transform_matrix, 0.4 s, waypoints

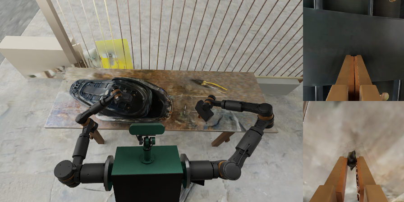R 436 -428 26, 0 0 -100, -88 -47 0, 8. L 561 168 111, 33 -11 -94, -30 -95 0, 0. Camera -139 6 1196, 53 -4 -85, -3 -100 2
right matrix: 0.471 -0.882 0.003 0.436 -0.882 -0.471 0.005 -0.428 -0.003 -0.005 -1.000 0.026; gripper: 0.008
left matrix: 0.896 -0.298 0.330 0.561 -0.278 -0.955 -0.107 0.168 0.346 0.004 -0.938 0.111; gripper: 0.000

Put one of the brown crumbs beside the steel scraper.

right matrix: 0.462 -0.887 0.006 0.436 -0.887 -0.462 -0.001 -0.428 0.004 -0.005 -1.000 0.017; gripper: 0.021
left matrix: 0.900 -0.297 0.318 0.561 -0.279 -0.955 -0.104 0.168 0.335 0.004 -0.942 0.111
